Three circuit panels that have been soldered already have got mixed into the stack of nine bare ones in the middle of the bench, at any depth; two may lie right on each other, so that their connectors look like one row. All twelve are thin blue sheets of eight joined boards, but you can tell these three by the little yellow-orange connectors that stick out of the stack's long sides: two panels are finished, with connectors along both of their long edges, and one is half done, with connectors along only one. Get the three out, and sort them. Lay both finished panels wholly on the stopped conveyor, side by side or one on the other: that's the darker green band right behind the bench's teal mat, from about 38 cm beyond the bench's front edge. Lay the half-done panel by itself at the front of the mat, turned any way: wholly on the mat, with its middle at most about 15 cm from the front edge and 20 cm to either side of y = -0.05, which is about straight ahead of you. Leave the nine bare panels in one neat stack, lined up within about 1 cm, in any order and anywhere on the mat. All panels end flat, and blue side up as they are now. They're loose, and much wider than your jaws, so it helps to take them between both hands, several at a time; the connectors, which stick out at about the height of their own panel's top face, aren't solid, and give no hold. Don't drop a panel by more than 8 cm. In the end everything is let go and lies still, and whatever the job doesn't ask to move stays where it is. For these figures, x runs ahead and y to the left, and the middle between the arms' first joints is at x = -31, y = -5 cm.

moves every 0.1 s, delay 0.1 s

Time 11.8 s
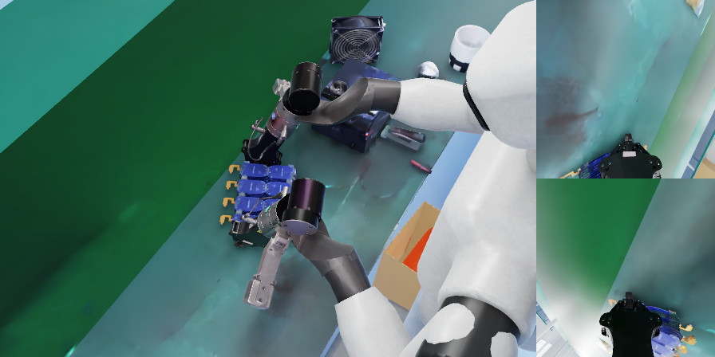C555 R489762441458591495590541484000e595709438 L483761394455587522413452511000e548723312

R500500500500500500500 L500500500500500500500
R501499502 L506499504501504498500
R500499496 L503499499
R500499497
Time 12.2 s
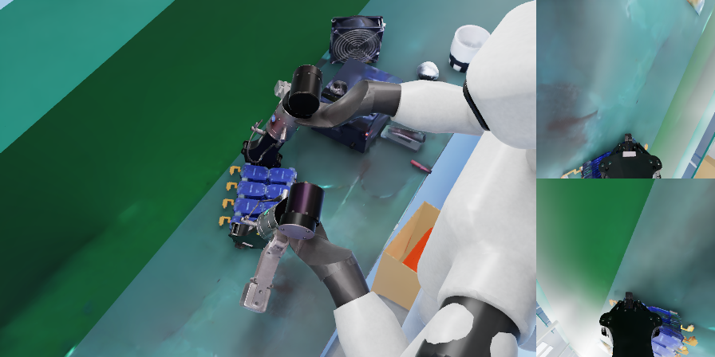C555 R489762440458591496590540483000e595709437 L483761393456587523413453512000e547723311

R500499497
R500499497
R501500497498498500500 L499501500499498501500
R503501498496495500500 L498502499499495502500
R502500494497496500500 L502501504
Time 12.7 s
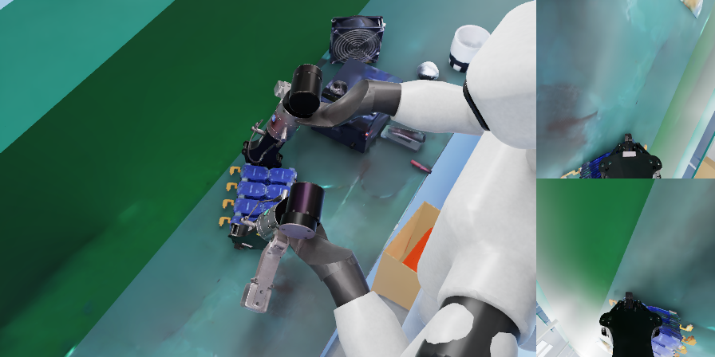C555 R489762440458591493590540485000e595709437 L483761393455587521413452510000e548723311

R500500490498498500500 L504499508501500500500
R498500485498498501500 L502498506
R497500479497497501500 L500497504
R496500475497497501500e497500499 L498497500501502500500
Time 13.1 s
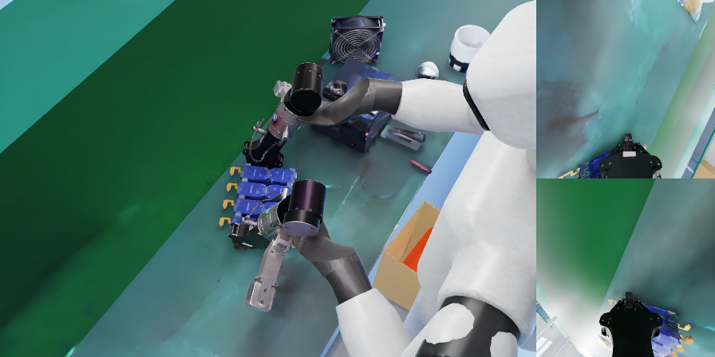C555 R489762439458591492590540485000e596709437 L482762393454586520413451509000e548723311

R494500472496498500500e496500498 L497498496
R496500468496498500500 L497498493501504499500
R497500466496500500500 L498498492501505499500
R501501464497501500500 L498498490501505499500
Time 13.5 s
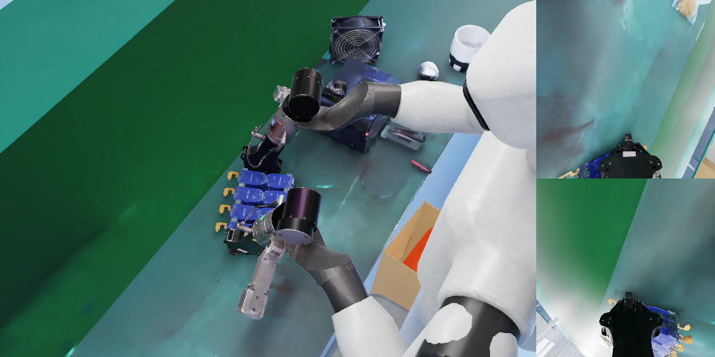C555 R488762434458591493590540482000e595710436 L480762388454586521414451512000e547723307

R503501464497501500500 L501499491501506499500
R507501463497501500500 L503499491501507499500e490499477
R509501464496502500500e507503497 L505499491502508499500e488499475
R506501470496500500500e504499503 L505499497501506499500
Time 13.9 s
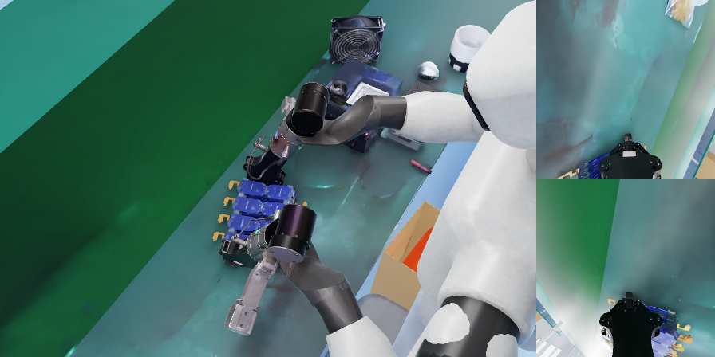C555 R491762428457590497588540474000e597711434 L478762382456586525415451519000e544723300

R508501474497499499500 L508500500501505498500
R509501474497500499500 L510500501501506498500
R509501474497500500500 L510500500501506498500
R507501476497499500500 L510500502502504498500e493498489
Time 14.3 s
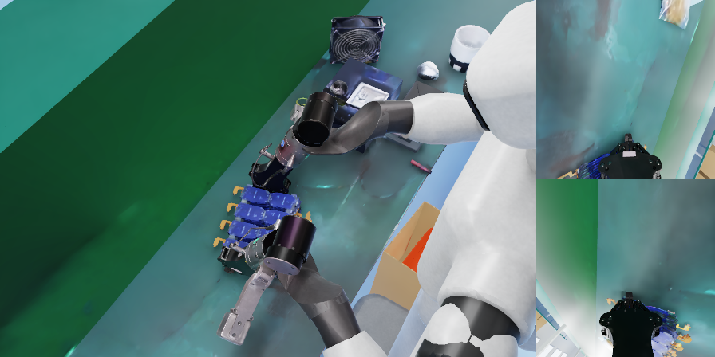C555 R493762425458591499587540471000e599711435 L479762380457586526416451523000e543723295

R507501478497499499500e503497505 L511500503502504498500e492498490
R507501479497499499500e502496507 L512500504501505498500
R507501479497498499500 L512500504501505498500
R507501479497499500500 L513500504501505498500
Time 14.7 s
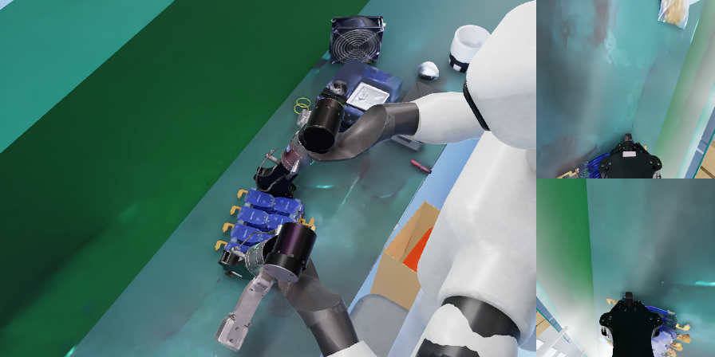C555 R496762422458591500586540467000e601711436 L479762378458586528417451526000e541722290

R507501480497499500500 L512500504501504498500
R505501482497497499500e501499503 L511500506502503497500e494498496
R502501483497497499500e499498503 L511500507502503497500e494499497
R501501484497497500500 L510500507501503498500
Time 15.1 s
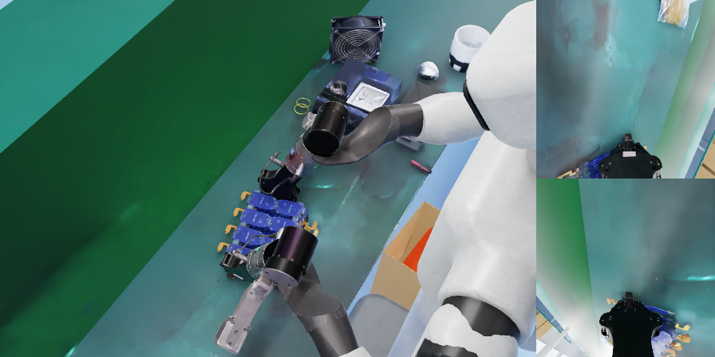C555 R497762421458591501585540466000e602711437 L480762377458586529417451527000e540722288

R501501484497497500500 L510500508501502498500
R501501485497497500500 L510500508501502498500
R501501485497497499500 L510500508501502498500
R501501484497497499500 L510500508501502498500
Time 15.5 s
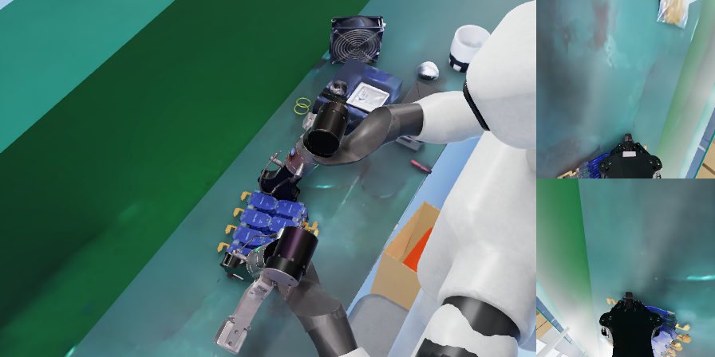C555 R497762421458591501585540466000e602710437 L480762377458586529417451527000e539721288

R501501485497497500500 L510500508501502498500
R501501485497497500500 L510500508502502498500
R501501484497497500500 L510500508502502498500
R501501484497497499500 L510500508502502497500
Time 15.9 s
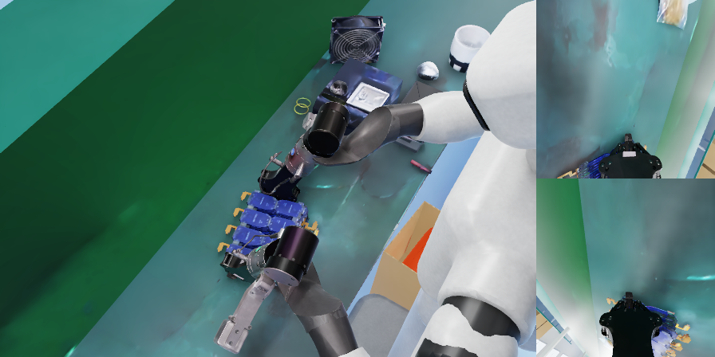C555 R497762421458591501585540466000e602710437 L480762377458586529417451527000e539721288

R501501485497497499500 L510500508501502497500
R501501485497497499500 L510500508501502497500
R501501485497497500500 L510500508502502498500
R501501485497497500500 L510500508502503498500
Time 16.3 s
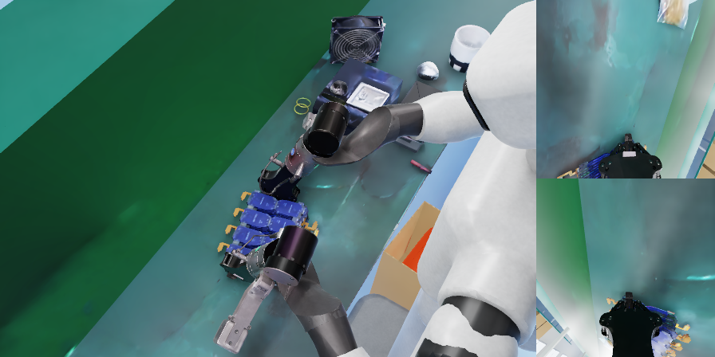C555 R497762421458591501585540466000e602710437 L480762377458586529417451527000e539721288

R501501484497497500500 L510500508501503498500
R501501484497497499500 L510500508501502497500
R501501485497497499500 L510500508501502498500
R501501485497497500500 L510500508502502498500
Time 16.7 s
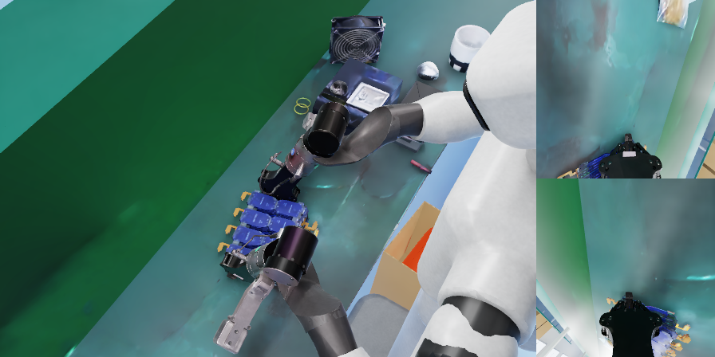C555 R497762421458591501585540466000e602710437 L480762377458586529417451527000e539721288

R501501485497497500500 L510500508502502498500
R501501484497497499500 L510500508502502497500
R501501484497497499500 L510500508501502497500
R501501485497497500500 L510500508501502498500
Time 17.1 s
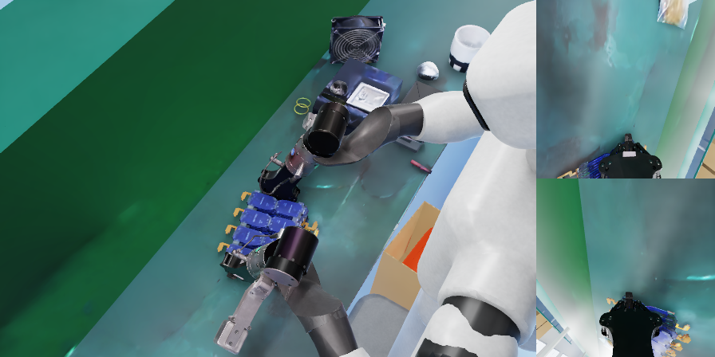C555 R497762421458591501585540466000e602710437 L480762377458586529417451527000e539721288

R501501485497497500500 L510500508502502498500
R501501485497497499500 L510500508502502498500
R501501485497497499500 L510500508501502498500
R501501485497497500500 L510500508501503497500
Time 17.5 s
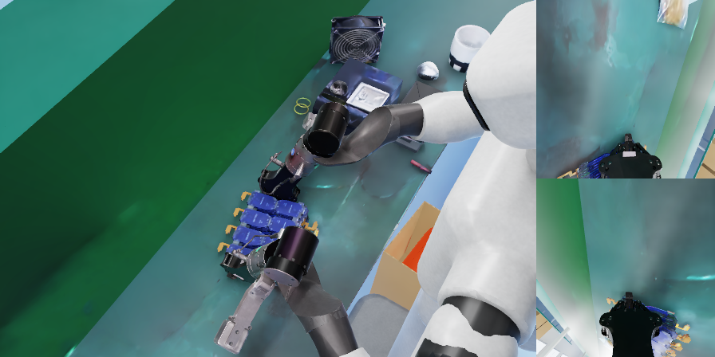C555 R497762421458591501585540466000e602710437 L480762377458586529417451527000e539721288

R501501485497497500500 L510500508502503497500
R501501484497497499500 L510500508502502498500
R501501485497497499500 L510500508501502498500
R501501485497497500500 L510500508501502498500
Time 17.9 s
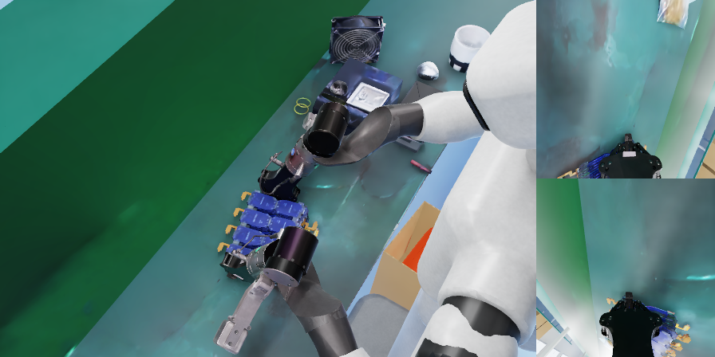C555 R497762421458591501585540466000e602710437 L480762377458586529417451527000e539721288

R501501485497497500500 L510500508501502498500
R501501485497497500500 L510500508502502498500
R501501485497497499500 L510500508502502497500
R501501485497497499500 L510500508502502497500
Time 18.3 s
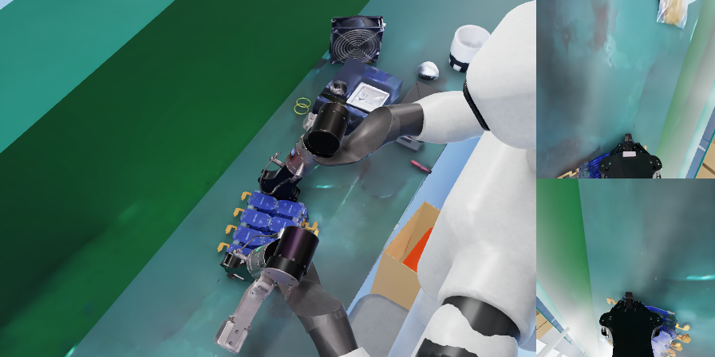C555 R497762421458591501585540466000e602710437 L480762377458586529417451527000e539721288

R501501485497497499500 L510500508501502498500
R501501485497497500500 L510500508501502498500
R501501485497497500500 L510500508501502497500
R501501485497497500500 L510500508502502497500
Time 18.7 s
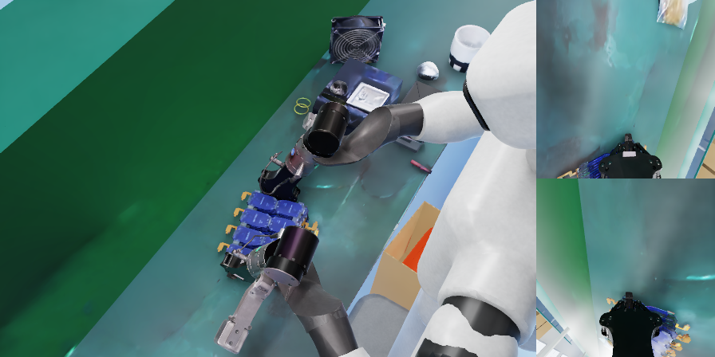C555 R497762421458591501585540466000e602710437 L480762377458586529417451527000e539721288

R501501485497497499500 L510500508502502498500
R501501485497497499500 L510500508502502498500
R501501485497497500500 L510500508501502498500
R501501485497497500500 L510500508501503498500
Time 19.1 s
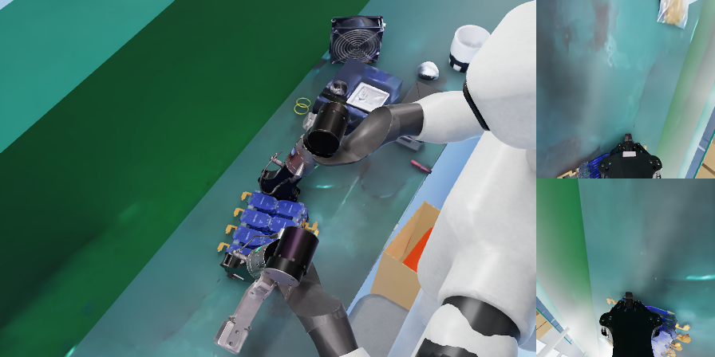C555 R497762421458591501585540466000e602710437 L480762377458586529417451527000e539721288

R501501485497497499500 L510500508501503497500
R501501485497497499500 L510500508502502497500
R501501485497497499500 L510500508502502498500
R501501485497497500500 L510500508502502498500
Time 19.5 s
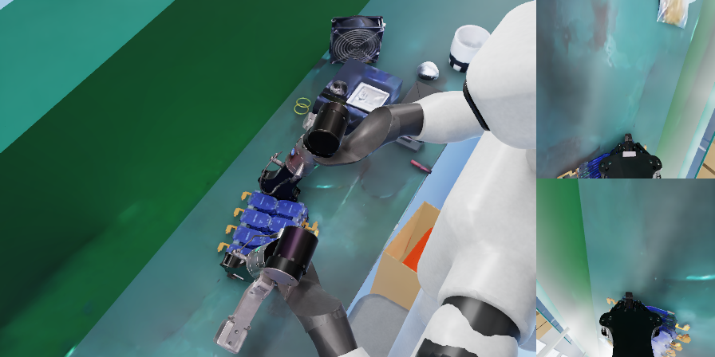C555 R497762421458591501585540466000e602710437 L480762377458586529417451527000e539721288

R500501485497497500500 L510500508501502498500
R501501485497497500500 L510500508501502497500
R501501485497497500500 L510500508501502497500
R501501485497497499500 L510500508502502498500
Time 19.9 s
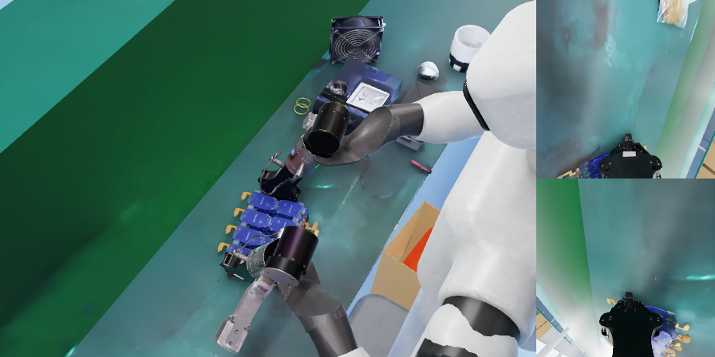C555 R497762421458591501585540466000e602710437 L480762377458586529417451527000e539721288

R501501485497497499500 L510500508502502498500
R500501485497497500500 L510500508502502498500
R500501485497497500500 L510500508501502497500
R501501485497497499500 L510500508501502497500
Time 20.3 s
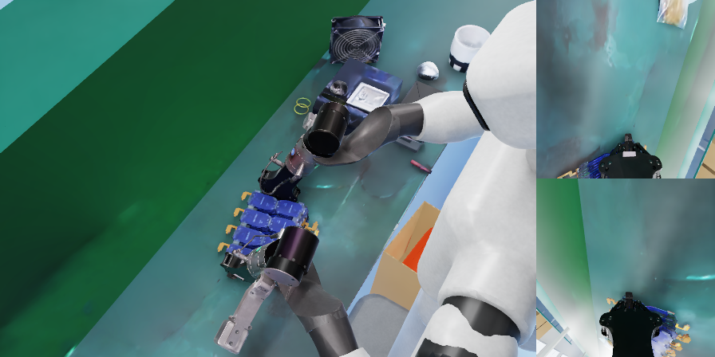C555 R497762421458591501585540466000e602710437 L480762377458586529417451527000e539721288

R501501485497497500500 L510500508502502498500
R500501485497497500500 L510500508502502498500
R501501485497497499500 L510500508501502498500
R501501485497497499500 L510500508501502497500
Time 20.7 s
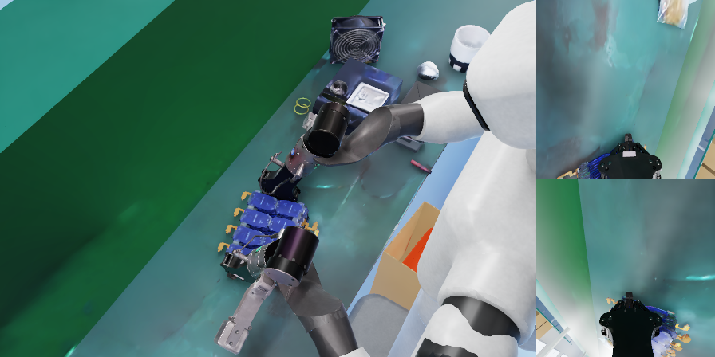C555 R497762421458591501585540466000e602710437 L480762377458586529417451527000e539721288

R500501485497497500500 L510500508502502497500
R500501485497497500500 L510500508502502498500
R501501485497497500500 L510500508502503498500
R501501485497497500500 L510500508501503498500
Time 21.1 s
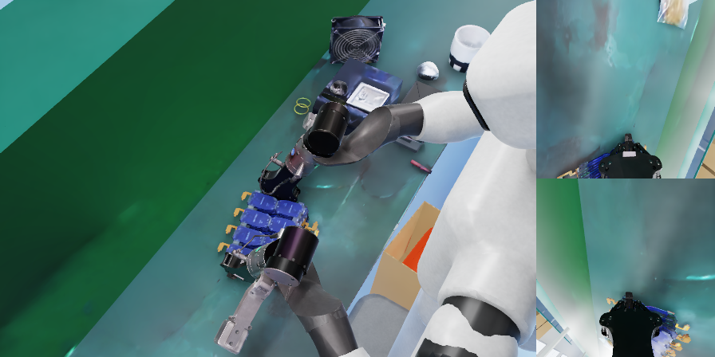C555 R497762421458591501585540466000e602710437 L480762377458586529417451527000e539721288

R501501485497497499500 L510500508501502497500
R500501485497497499500 L510500508501502497500
R500501485497497500500 L510500508502502498500
R501501485497497500500 L510500508502502498500
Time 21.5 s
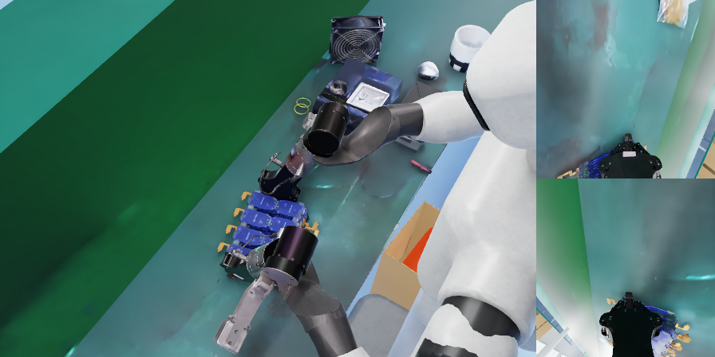C555 R497762421458591501585540466000e602710437 L480762377458586529417451527000e539721288

R501501485497497500500 L510500508501502498500
R501501485497497500500 L510500508501502498500
R501501485497497500500 L510500508502502498500
R501501485497497499500 L510500508502502497500
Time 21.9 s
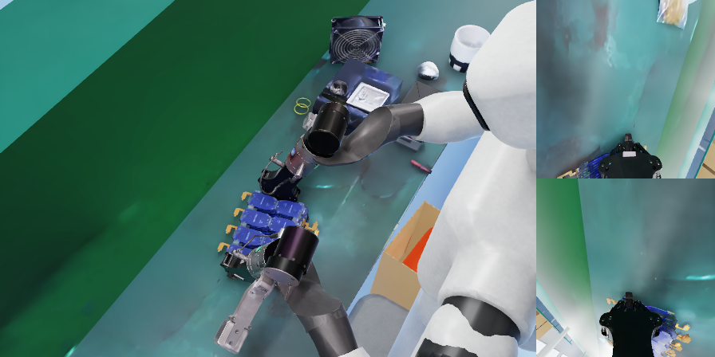C555 R497762421458591501585540466000e602710437 L480762377458586529417451527000e539721288

R500501485497497499500 L510500508501502497500
R500501485497497500500 L510500508501502497500
R501501485497497500500 L510500508502502498500
R501501485497497500500 L510500508502502498500
